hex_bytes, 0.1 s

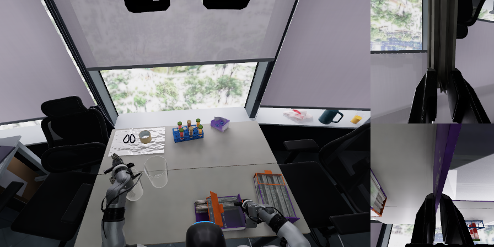R 267 939 315, -4 89 46, -100 -1 -7, 5. L -323 646 407, -51 35 79, -84 0 -54, 8. Camera 1020, -2 72 69, 100 3 0

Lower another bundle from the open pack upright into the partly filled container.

800800800800800800FFF8727FF8327FA8087FAFFF
